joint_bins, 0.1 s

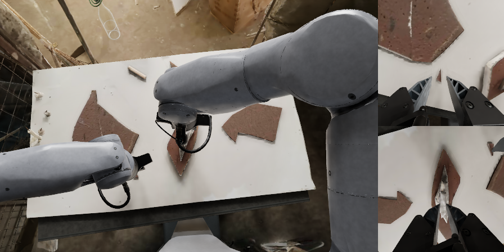R joints 12 -89 -50 -91 14 -4 43, 337 1 82, -2 -2 -100, 15 99 -2, 11. L joints 18 -36 32 -120 -148 -8 59, 221 163 31, 0 1 -100, 35 -94 -1, 32. Camera 149 3 847, 24 -2 -97, -6 -100 0

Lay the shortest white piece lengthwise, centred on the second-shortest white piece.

128 128 128 128 128 128 128 0 128 128 128 128 128 128 128 108
